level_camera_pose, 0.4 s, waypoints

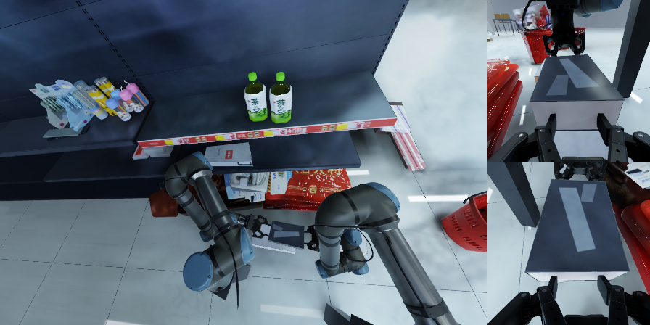R 148 1180 158, -62 78 12, 18 0 98, 61. L -62 1187 207, 89 35 -29, -31 1 -95, 61. Camera 1493, -16 84 52, 98 19 0
R537795290438578512518500598061 L485797302589535471469501405061

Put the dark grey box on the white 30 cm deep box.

R532799291437577512518499598060 L480801301590535472470501405060
